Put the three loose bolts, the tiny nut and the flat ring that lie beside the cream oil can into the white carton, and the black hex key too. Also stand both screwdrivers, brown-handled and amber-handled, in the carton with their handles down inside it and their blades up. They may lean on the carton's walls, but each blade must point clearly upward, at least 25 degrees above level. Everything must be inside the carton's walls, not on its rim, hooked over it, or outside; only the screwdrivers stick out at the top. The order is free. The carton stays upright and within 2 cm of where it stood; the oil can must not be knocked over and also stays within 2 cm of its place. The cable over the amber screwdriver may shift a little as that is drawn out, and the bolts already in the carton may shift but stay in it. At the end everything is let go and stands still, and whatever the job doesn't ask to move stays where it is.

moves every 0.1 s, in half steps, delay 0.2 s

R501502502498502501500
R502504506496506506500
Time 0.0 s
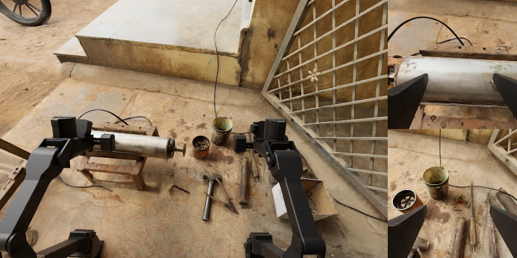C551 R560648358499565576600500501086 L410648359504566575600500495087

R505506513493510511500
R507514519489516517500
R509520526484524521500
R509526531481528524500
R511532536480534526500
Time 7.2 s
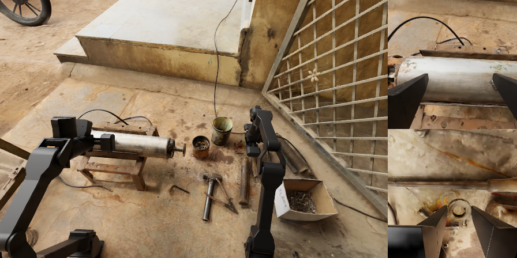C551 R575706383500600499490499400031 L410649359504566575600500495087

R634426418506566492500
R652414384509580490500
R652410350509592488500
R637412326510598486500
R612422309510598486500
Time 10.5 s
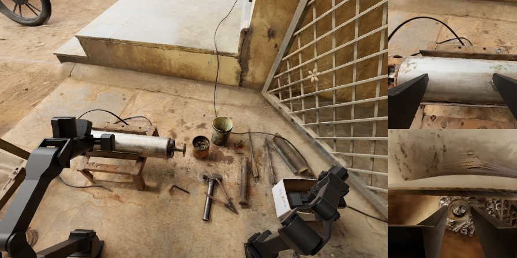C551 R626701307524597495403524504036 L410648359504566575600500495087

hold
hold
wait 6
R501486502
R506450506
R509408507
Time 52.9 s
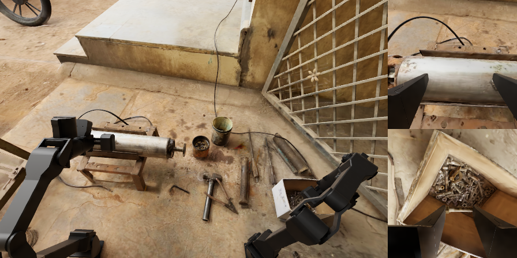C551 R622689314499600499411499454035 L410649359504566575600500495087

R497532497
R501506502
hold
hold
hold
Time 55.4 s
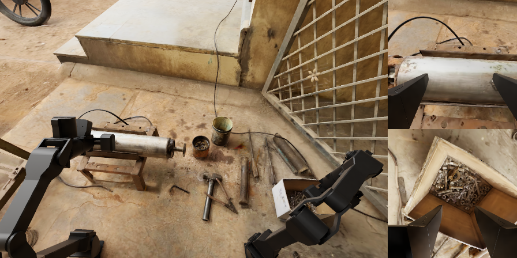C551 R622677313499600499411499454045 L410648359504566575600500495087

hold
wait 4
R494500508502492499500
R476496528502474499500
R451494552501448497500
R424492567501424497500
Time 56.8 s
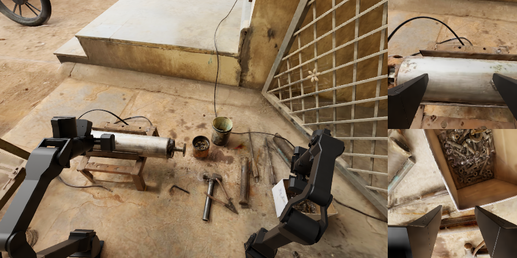C551 R595675332501600504477504403045 L410648359504566575600500495087

R395492522503416497500
R417496513503434497500
R449498506502460499500
R479498501500484500500
R496498499
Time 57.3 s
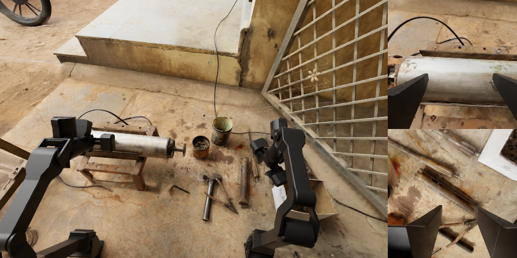C551 R571673337500600507542507410045 L410648359504566575600500495087

hold
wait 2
R494504502500496500500
R481510511504484499500
R462520518506466498500
R440528523508448497500
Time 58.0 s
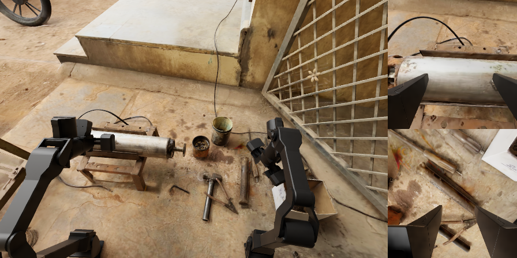C551 R570674338500600508546507411045 L410648359504566575600500495087

R420534526511434494500
R405540525513424493500
R388544521515414495500
R376548508515408495500
R369550496517404494500
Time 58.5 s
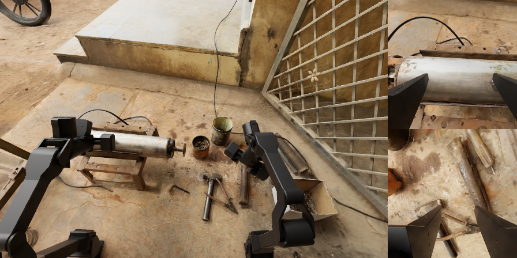C551 R549683343496599516587511453045 L410648359504566575600500495087

R368548481520402495500
R369548466521402494500
R373546454522406496500
R386542447522412496500
R403538441520420497500
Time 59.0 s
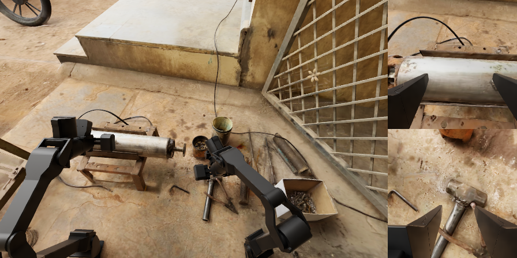C551 R517695337482596522593509536045 L410648359504566575600500495087

R417532440518430498500
R433524450515444499500
R454518459511458500500
R474510475506476500500
R490506491504490499500
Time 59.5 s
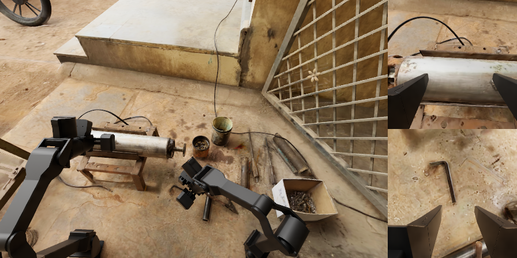C551 R498703324469593521559501581045 L410648359504566575600500495087

hold
hold
hold
hold
R494504506500500500479
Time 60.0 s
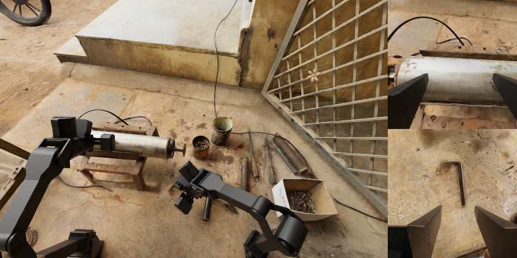C551 R496703322468593521555500584045 L410648359504566575600500495087

R484510514500500500479
R479512518500500500490
R479512518501500502509
R484508514
R482510515
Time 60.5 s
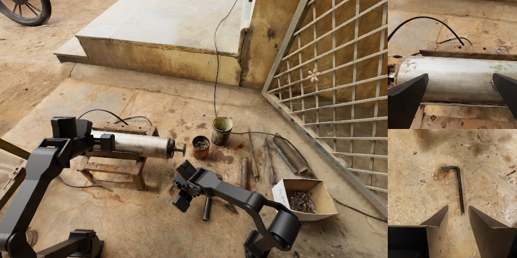C551 R493706325469593521555500584023 L410649359504566575600500495087

R481510517
R479510518
R479510518
R482508515
R488516508
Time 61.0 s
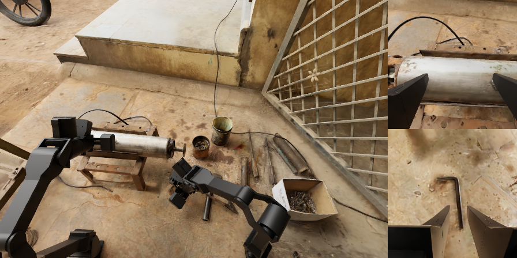C551 R489709329468592521555500583023 L410649359504566575600500495087

R491524505
R494518502
R497512503
R497510503
R496510501
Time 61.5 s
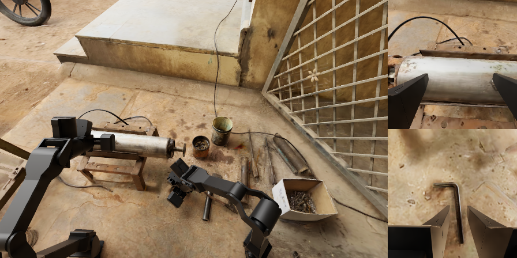C551 R487713331468592521555500584023 L410649359504566575600500495087

R498506501
R498504501500500500477
R500504500500500500477
R499500503501502502489
R503500503502502499492
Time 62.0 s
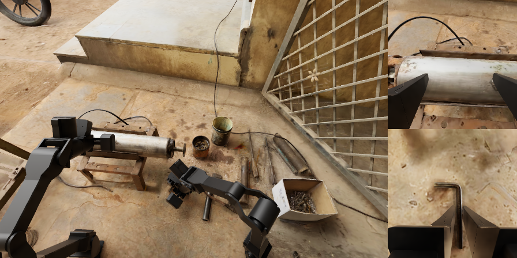C551 R486714330467592520554501584008 L410649359504566575600500495087

R505498507502504499493
R503500503499502498493
R504488501
R506476498
R505474496
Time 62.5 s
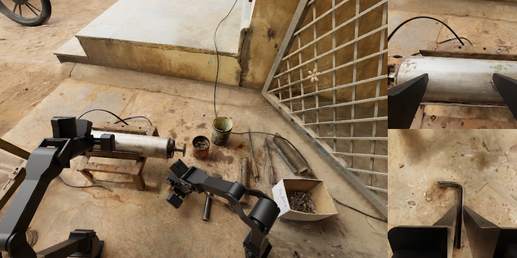C551 R487714330469593521555500583008 L410649359504566575600500495087

R507478491
R515482488
R520482484
R517480483
R518482485
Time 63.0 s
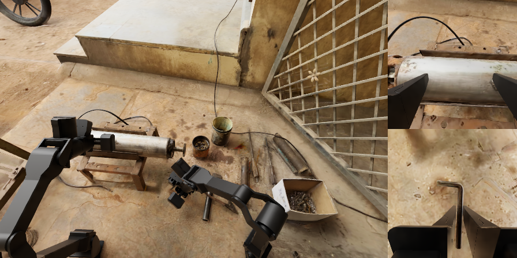C551 R490708328469593521555500583008 L410649359504566575600500495087

R512490492
R511490490
R515484488
R520482484
R520482484
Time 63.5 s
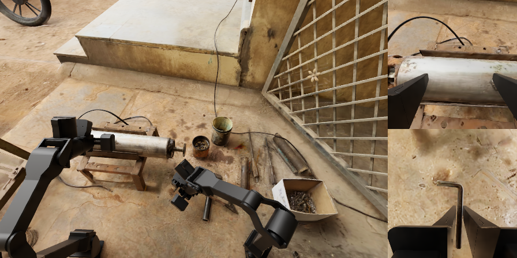C551 R493705325469593521556500583008 L410649359504566575600500495087

R517482483
R511490490
R503494497
hold
hold
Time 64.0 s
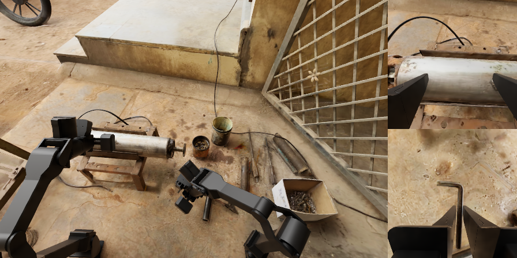C551 R497702322469593521556500583008 L410649359504566575600500495087

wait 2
R501498504
R512496517502506499493
R527490533504512499493
R542486547503516497493
R558480560502520495493
R573476567502524495493
R589474572504530492493
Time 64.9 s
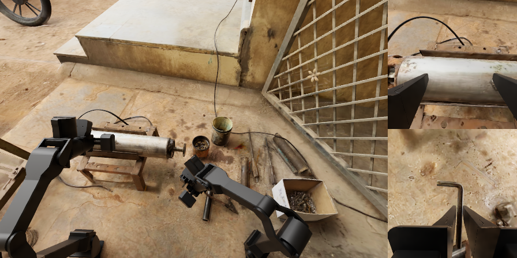C551 R505699331473593526564497577008 L410649359504566575600500495087

R607472572503532490493
R623466571503536490493
R641464562503538490493
R654462549502540489493
R663462535500540489493
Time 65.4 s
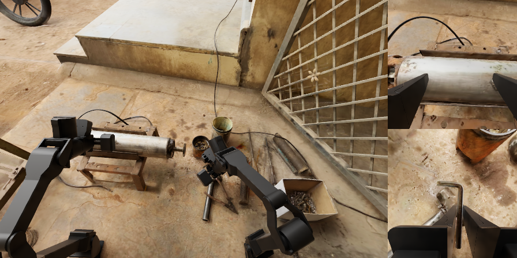C551 R532691348488593534583491555008 L410649359504566575600500495087

R668460519500542487493
R673458502498542488493
R672458481496542489493
R667458463496542489493
R657460446494542489493
